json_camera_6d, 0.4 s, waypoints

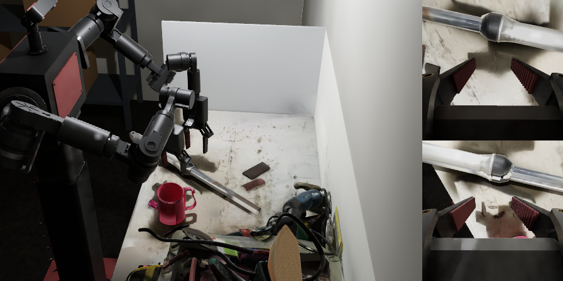R -136 103 1945, 4 69 72, 87 33 -37, 71. L -56 32 2043, 2 89 45, -86 -21 47, 71. Camera 1269, 0 -82 -57
{"right": {"position": [-0.136, 0.103, 1.945], "rotation": [0.497, -0.637, 0.589, 0.867, 0.335, -0.369], "gripper": 0.071}, "left": {"position": [-0.056, 0.032, 2.043], "rotation": [-0.512, 0.399, -0.761, -0.859, -0.214, 0.466], "gripper": 0.071}}

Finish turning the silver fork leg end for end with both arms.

{"right": {"position": [-0.103, 0.111, 1.938], "rotation": [0.065, -0.719, 0.692, 0.998, 0.050, -0.041], "gripper": 0.072}, "left": {"position": [-0.089, 0.028, 2.052], "rotation": [-0.090, 0.456, -0.885, -0.995, 0.005, 0.104], "gripper": 0.072}}
